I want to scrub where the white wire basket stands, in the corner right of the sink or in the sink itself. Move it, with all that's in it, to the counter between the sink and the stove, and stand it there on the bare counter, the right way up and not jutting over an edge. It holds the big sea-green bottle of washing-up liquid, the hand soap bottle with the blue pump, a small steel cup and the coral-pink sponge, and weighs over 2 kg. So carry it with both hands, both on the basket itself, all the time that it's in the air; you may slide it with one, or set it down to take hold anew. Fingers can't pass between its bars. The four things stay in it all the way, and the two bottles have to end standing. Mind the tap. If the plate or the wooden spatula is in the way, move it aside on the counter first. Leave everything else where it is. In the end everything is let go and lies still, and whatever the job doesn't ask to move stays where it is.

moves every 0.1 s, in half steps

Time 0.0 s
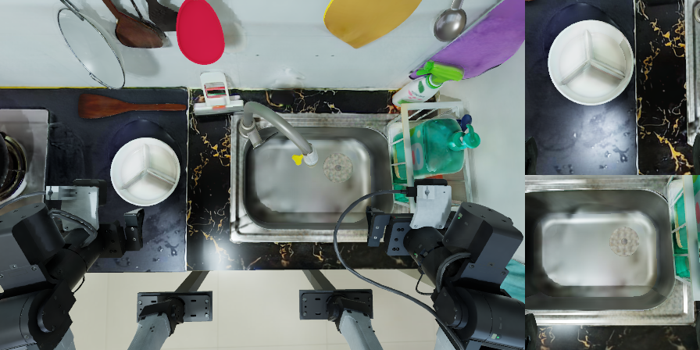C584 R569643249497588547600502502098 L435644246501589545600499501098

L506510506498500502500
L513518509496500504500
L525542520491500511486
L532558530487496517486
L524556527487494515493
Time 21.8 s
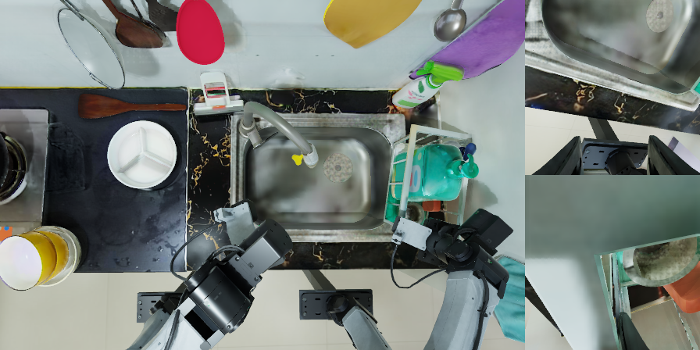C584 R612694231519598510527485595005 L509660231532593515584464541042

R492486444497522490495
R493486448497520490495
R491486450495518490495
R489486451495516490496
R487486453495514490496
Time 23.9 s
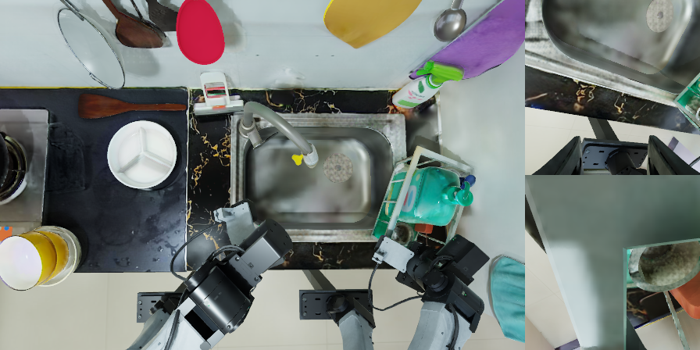C584 R600694217519598507539486591003 L509660231532593515584464541042

R511486491497500490497
R514486497499500490497
R516486499499500490498
R516488499499500490498
R514488499499500490498
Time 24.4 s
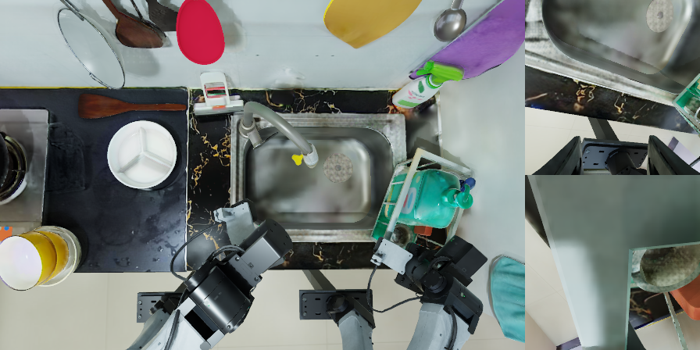C584 R600694216519598505538488591002 L509660231532593515584464541042

R514488499499500492498
R514490499499500492498
R514490501499500492498
R512490501499500492498
R512490501501500492498
R510492503502502494498
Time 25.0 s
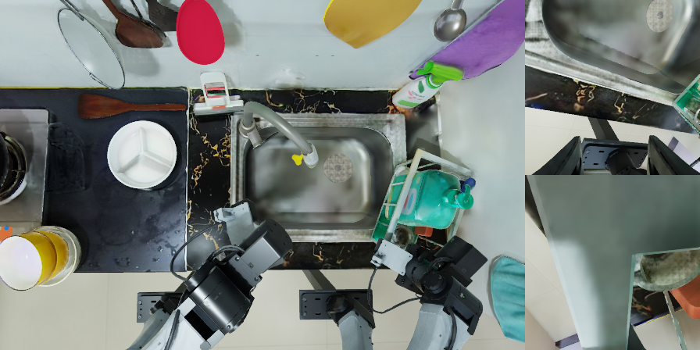C584 R600693215521598504537488592002 L509660231532593515584464541042

R508492503
R508492503
R508494503
R506494504
R506494504
R506494504
R506494504
R506494506
R506494504
R504494504
R504494504
R504494504
R504494504
R504494504
R504496504
R504496504
R504496504
R504496504
R502496504
R502498504
R502498504
R502498504
R502498504
R496498502502504500498
R488498501502506500498
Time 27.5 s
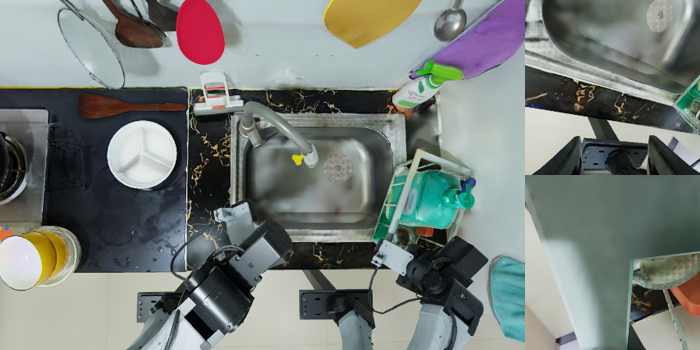C584 R601693215522597504538488592002 L509660231532593515584464541042

R480498499502510500498
R472500498502512500498
R462502496502514502497
R452504495502518504497
R446508496502520504497
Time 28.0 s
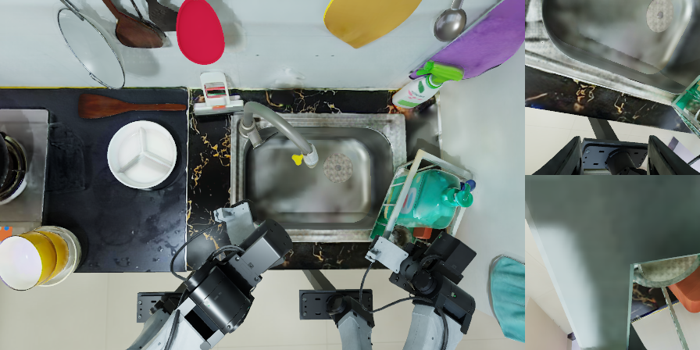C584 R597691215525597501545487588003 L509660231532593515584464541042

R440510496502520506497
R438512496502520506497
R435514494502518506497
R433514494500518506497
R435516490498516506497
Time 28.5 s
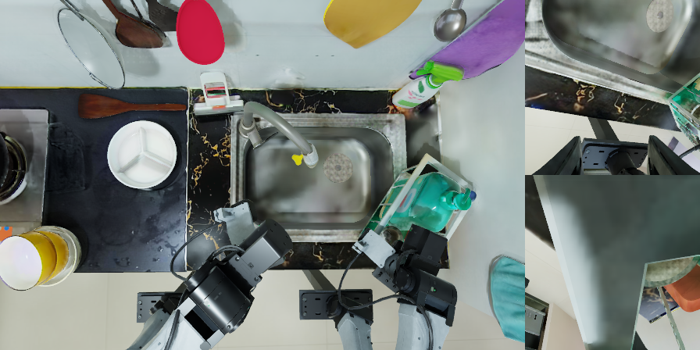C584 R588691216526597499559485579003 L509660231532593515584464541042

R435516490498514506497
R437516488496512506497
R439516488494510504496
R439516488492510505496
R439516488492508505496
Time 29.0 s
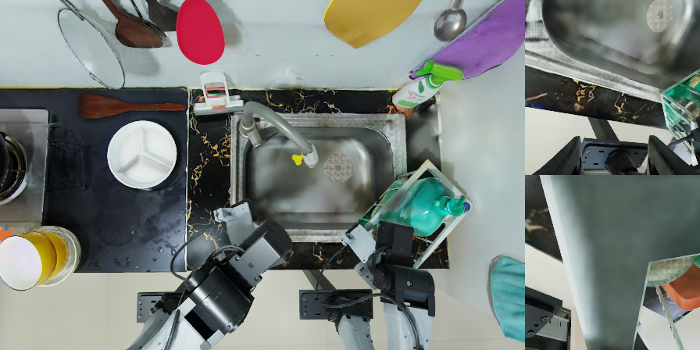C584 R578691217526596498570483569004 L509660231532593515584464541042

R439516490492508507496
R439514490490508507496
R443514488488506507496
R453512485486502507496
R459512485486500507496
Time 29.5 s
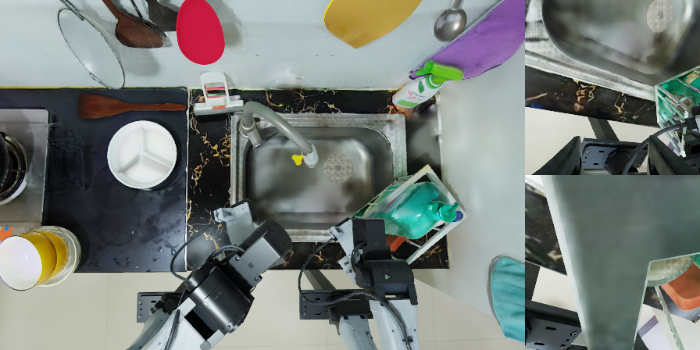C584 R570691219526597498578481559004 L509660231532593515584464541042

R461514481484496505496
R463514478482492505496
R468514476480490505496
R470516474480490505496
R468518472478488503496
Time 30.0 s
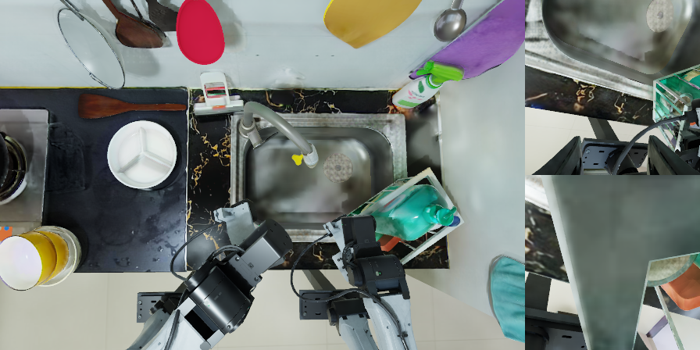C584 R567692220525597498582480553004 L509660231532593515584464541042

R468520472478488503496
R474518470476484504496
R480516469478484505496
R484516469476482506496
R484516467476482506496
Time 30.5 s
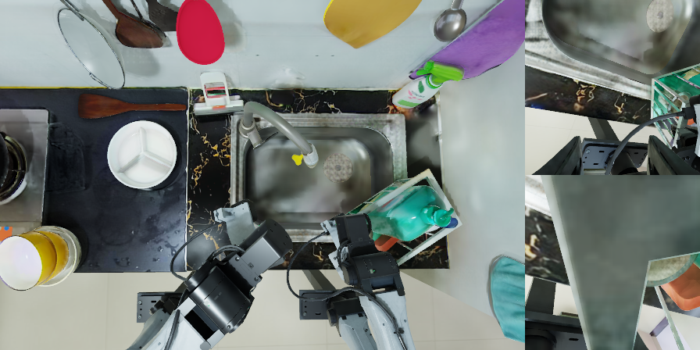C584 R565692220525597498583479551004 L509660231532593515584464541042

R484516467476480506496
R484516467476480506496
R484516469478482505496
R486516475482486505496
R487514481486490507496
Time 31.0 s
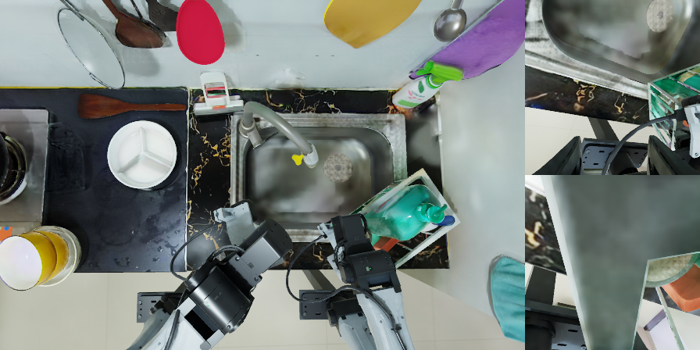C584 R564692218527596494581481556004 L509660231532593515584464541042

R489512483490492507496
R491512485490492507496
R491512487492494505496
R495510488492494505497
R497508488494496502497
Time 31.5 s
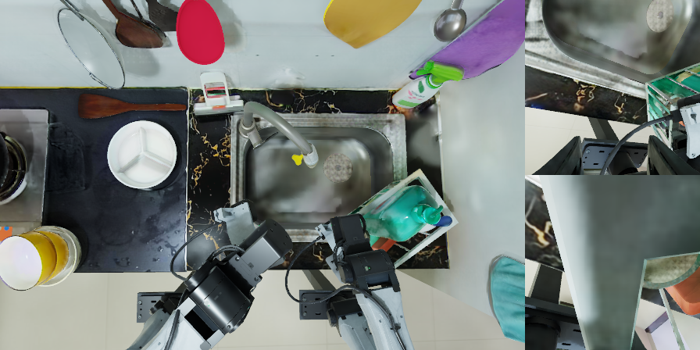C584 R563693218524597493580485558003 L509660231532593515584464541042

R499508492494496500497
R499506492
R500506494
R500506496
R498504496
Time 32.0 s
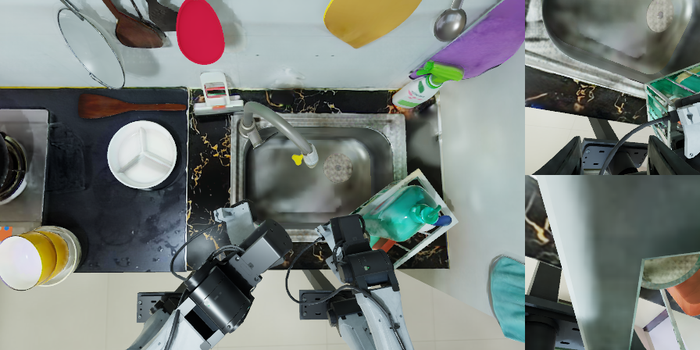C584 R563693217525597492579485559003 L509660231532593515584464541042

R498504496
hold
hold
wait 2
R498502500500500502534 L500500500500500500494
R498502500500500502534 L500500500500500500494
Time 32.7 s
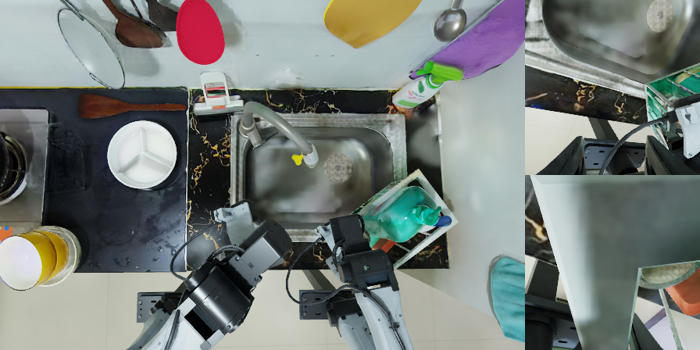C584 R564694217526596492578485560025 L509660231532593515584464541038

R496502498500502502520
R494502496
R494502496500504504500
R496502498500506504500
R492488499500504504500
R488472499
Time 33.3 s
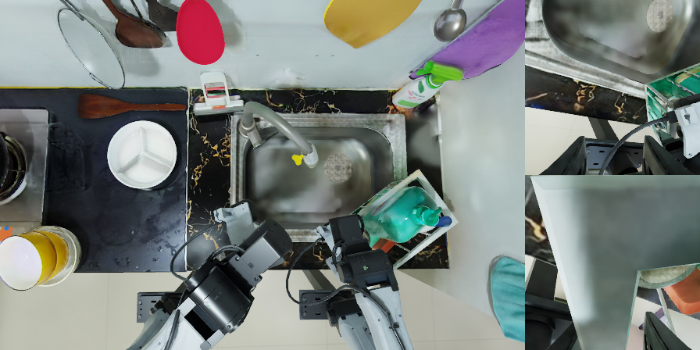C584 R564693217526596491578484561035 L509660231532593515584464541036

R492444505504502504500
R496424506508500505500
R501426508510498505500
R520430505516492507500
R540436499521488509500
